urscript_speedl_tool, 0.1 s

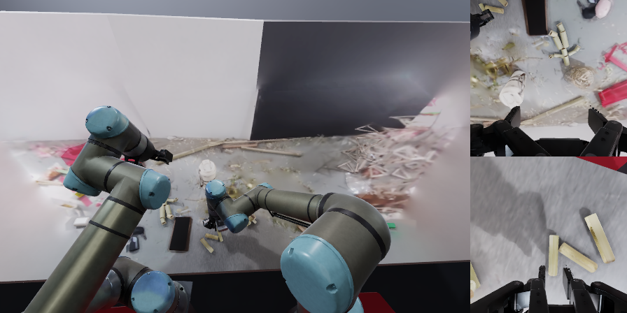R -49 914 426, 0 100 0, -94 0 -34, 25. L -273 545 504, 1 89 46, -100 -2 5, 88. Camera 962, 2 71 70, 100 -3 0

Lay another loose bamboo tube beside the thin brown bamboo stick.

speedl(in_tool([-0.001, 0.002, 0.058, 0.00, 0.00, 0.09]), a=5) # right
rq_move(182) # right
speedl(in_tool([0.000, 0.000, 0.000, 0.00, 0.00, 0.00]), a=5) # left
rq_move(0) # left
